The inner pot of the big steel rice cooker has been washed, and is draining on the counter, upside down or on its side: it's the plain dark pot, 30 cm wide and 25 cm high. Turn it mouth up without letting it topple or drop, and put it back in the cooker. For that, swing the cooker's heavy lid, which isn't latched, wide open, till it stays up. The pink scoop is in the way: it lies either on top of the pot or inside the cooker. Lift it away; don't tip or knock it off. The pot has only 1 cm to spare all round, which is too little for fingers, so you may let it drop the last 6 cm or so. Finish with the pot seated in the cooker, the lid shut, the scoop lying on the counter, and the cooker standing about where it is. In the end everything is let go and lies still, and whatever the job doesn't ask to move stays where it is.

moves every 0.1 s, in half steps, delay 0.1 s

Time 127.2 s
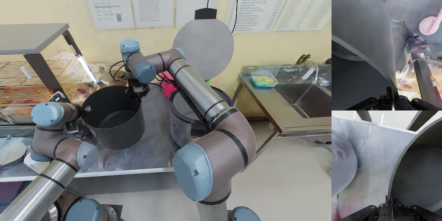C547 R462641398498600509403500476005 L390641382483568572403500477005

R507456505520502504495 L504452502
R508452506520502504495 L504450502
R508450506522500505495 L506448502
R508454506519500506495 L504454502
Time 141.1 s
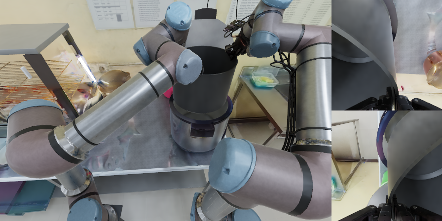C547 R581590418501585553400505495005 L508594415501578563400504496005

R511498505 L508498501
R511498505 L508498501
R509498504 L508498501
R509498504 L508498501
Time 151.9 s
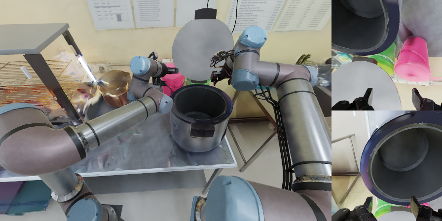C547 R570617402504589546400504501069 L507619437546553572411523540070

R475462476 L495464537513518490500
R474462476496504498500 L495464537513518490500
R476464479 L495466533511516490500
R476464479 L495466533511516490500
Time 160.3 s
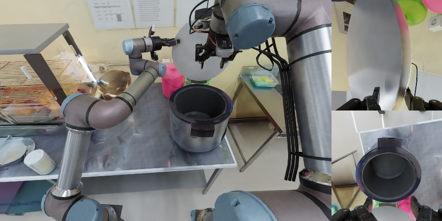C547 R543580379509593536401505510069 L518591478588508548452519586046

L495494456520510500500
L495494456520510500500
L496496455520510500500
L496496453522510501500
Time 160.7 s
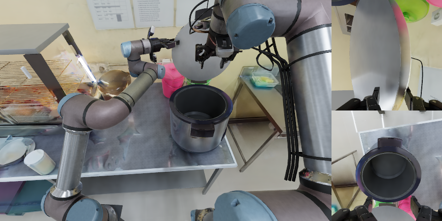C547 R543580379509593536401505510069 L518590473589504544455512589046

L495498450522512501500
L495498450522512501500
L496500455519510502500
L496500455519510502500
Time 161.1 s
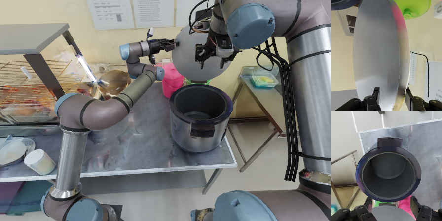C547 R543580379509593536401505510069 L517589466592500540460503592047

L496502455519510502500
L496504455521510502500
L495504452521510502500
L495506452523510503500
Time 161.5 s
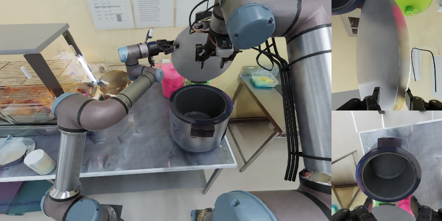C547 R543580379509593536401505510069 L517589461593497536464495593046

L495506456518510503500
L495506456518510503500
L495508456518510503500
L496510455520508504500
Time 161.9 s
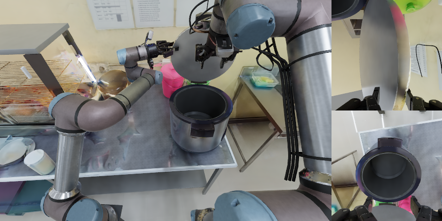C547 R543580379509593536401505510069 L516589456594496533467488594046

L495510452522508505500
L495512452522508505500
L495510456520508504500
L497512457518508503500
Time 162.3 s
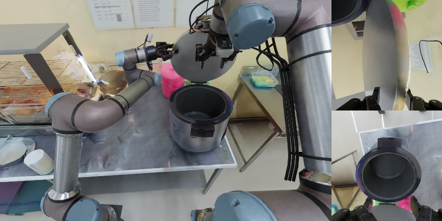C547 R543580379509593536401505510069 L515590450596495528471478593046

L497514457520510504500
L497516457520510504500
L496518455520510504500
L496518455522508505500
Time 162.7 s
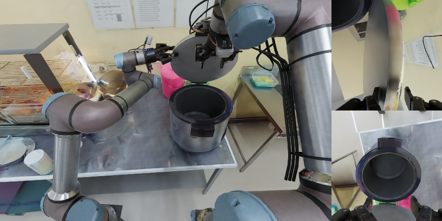C547 R543580379509593536401505510069 L515592444597494524475470592046

L496516459517508505500
L495518461519506506500
L496518459519506506500
L496520459519508506500
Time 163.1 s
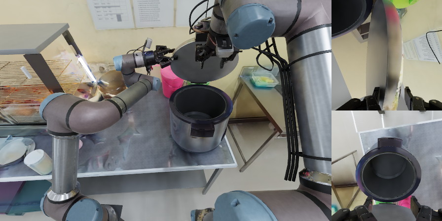C547 R543580379509593536401505510069 L515594439598495520479462590046

L497522457521508507500
L497524455521508507500
L498522460519506506500
L497522462519506506500
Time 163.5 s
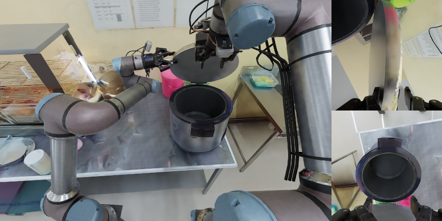C547 R543580379509593536401505510069 L514596434598496517483454587046

L497524462519506506500
L497526462519506506500
L498528460519506506500
L498528460521506507500
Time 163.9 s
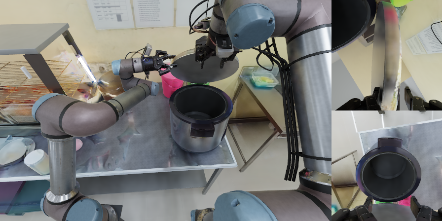C547 R543580379509593536401505510069 L514599429599497514486447584046

L498526464518506508500
L498528464518506508500
L498528464518506508500
L498530464518506508500
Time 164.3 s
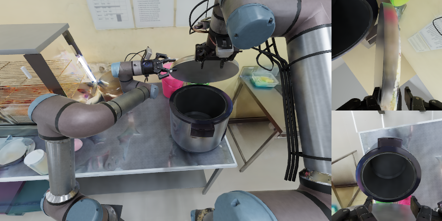C547 R543580379509593536401505510069 L513602425599498512490440580046

L496532463518506508500
L497534462520506509500
L497530466518504508500
L498532469518504508500
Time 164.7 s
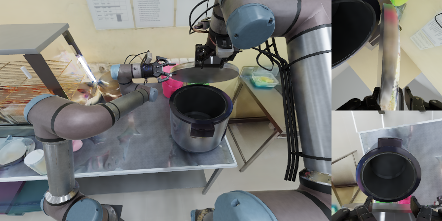C547 R543580379509593536401505510069 L513606420600501509494433574046

L498532469518504508500
L498534469518504508500
L499536467520504509500
L499538467520504509500
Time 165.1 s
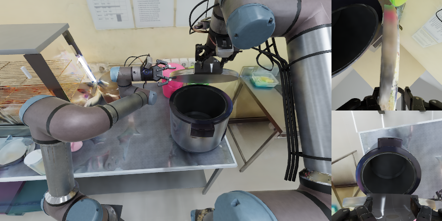C547 R543580379509593536401505510069 L513609416600504507498428569047

L499538467520504509500
L498530473517502507500
L499520482511502505460
L499512491506500502460
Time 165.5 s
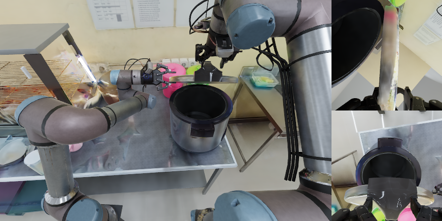C547 R543580379509593536401505510069 L513613412600506506501423563047

L500506496504500502460
hold
L500502500500500500468
L500502500500500500472
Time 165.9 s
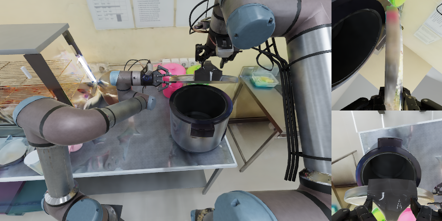C547 R543580379509593536401505510069 L513614411600507506502421561028

L500502500500500500472
L500502500500500500472
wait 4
R502502512
R500502524
R502502536
R504502545
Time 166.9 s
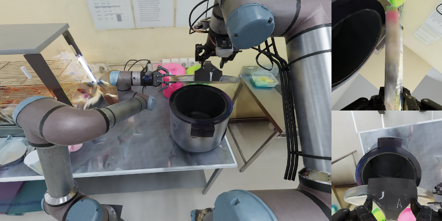C547 R543580379509593536401505510069 L513615411600507506502421561028

R505502548
R506502551
R506502546
R506502546
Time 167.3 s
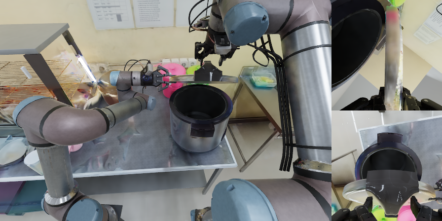C547 R544580385509593536401505510069 L513615411600507506502421561028

R505502548
R505504548
R505504550
R505504550
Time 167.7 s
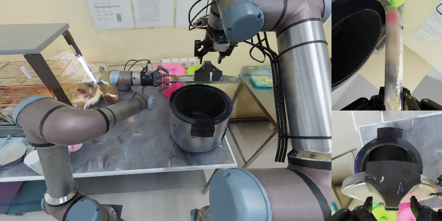C547 R544581390509593536401505510069 L513615411600507506502421561028

R505504550
R505504544
R505508544
R506514542
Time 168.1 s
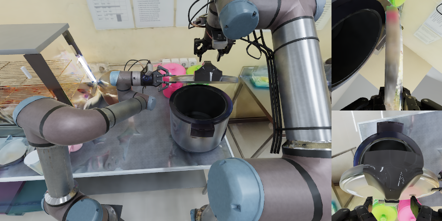C547 R545581396509593536401505510069 L513615411600507506502421561028

R506520542
R506524542
R505524539
R505530535
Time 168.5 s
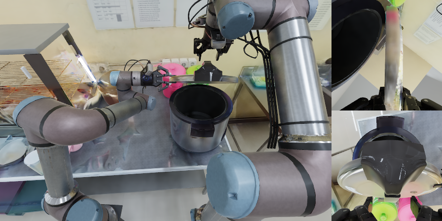C547 R546583401509593536401505510069 L513615411600507506502421561028

R504536530
R506542527
R505546524
R506544522
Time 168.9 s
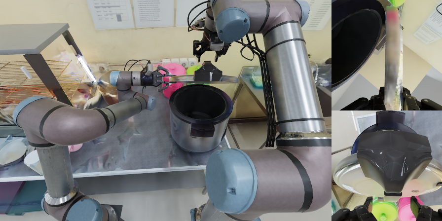C547 R546587404509593536401505510069 L513615411600507506502421561028

R504532515500500500460
R502520510500500500460
R502512505500500500460
R501506503
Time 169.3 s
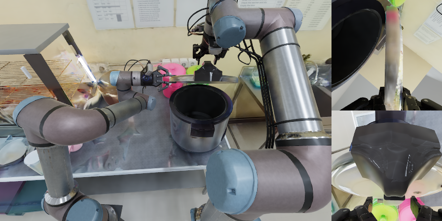C547 R547591406509593536401505510063 L513615411600507506502421561028

R500502500500500500460
R500500500500500500460
R502500501500500500470
R502500501500500500470
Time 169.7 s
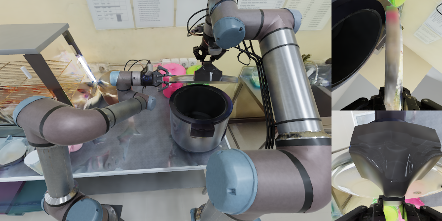C547 R546592407509593536401505510029 L513615411600507506502421561028

R502500501500500500471
R502500501500500500471
R502500501500500500471
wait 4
L501504498
L500508496504500502490
L500508496504500500532
L500508496502500501532
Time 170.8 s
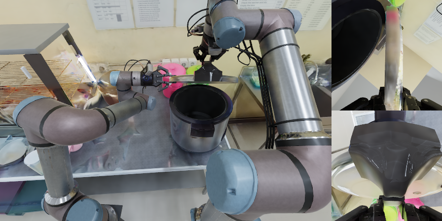C547 R546592407508593536401505510028 L513615411600507506502421561028

L500506496502500501532
R504498502 L502504496500500500532
L502500496500500500524
L501498498500500500509
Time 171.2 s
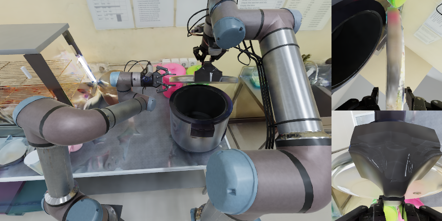C547 R546592406508593535401505510028 L513616411599508507502420560055

hold
hold
hold
hold
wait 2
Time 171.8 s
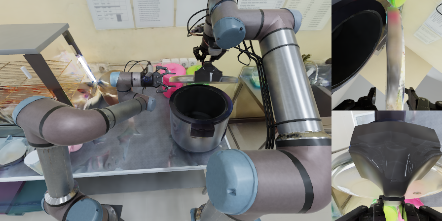C547 R546592406508593535401505510028 L513616410599508507502420560060

hold
L487498499
L476498500
L465496500
L456496501
L458494501
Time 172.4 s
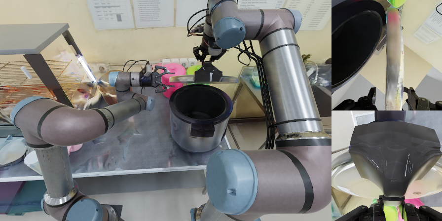C547 R546592406508593535401505510028 L511615410600508506502420560060

L456494501
L454494500498500499500
L452494501
L450494500
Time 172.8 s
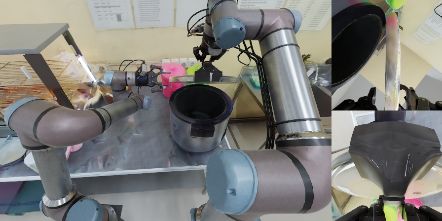C547 R546592406508593536401505510028 L505614410600508506502420560060

L454494500
R502506494504500500490 L467496501
R502516486509500499490 L478498501
R501524478512500498490 L488500502
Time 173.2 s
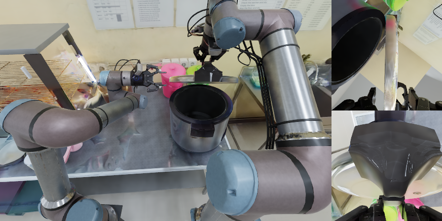C547 R546592406508593536401505510028 L500614410600507506502421561060

R501530472514500497490 L493500501
R500532470516500498490 L496502500
R501534468516500498490
R501534468516500498490
